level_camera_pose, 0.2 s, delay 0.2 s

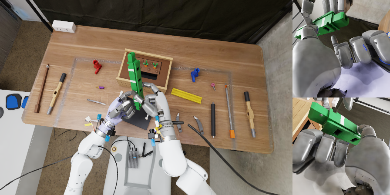R -37 534 177, -89 9 44, -42 -53 -74, 27, tips -62 -142 230, -60 -180 231, -30 -142 132, -9 -145 128, 10 -152 121. L -57 578 153, 75 -65 7, 40 54 74, 39, tips -58 148 216, -57 198 218, -24 158 120, -4 160 116, 15 166 107. Camera 882, 0 96 27, 100 0 0
R491634294411509544458447426027t500500500i500500500m500500500r500500500l500500500 L486645288575435507540554574039t500500500i500500500m500500500r500500500l500500500

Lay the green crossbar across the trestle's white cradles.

R491634294411509544458446426000 L469640301586449510522554581042i500499500
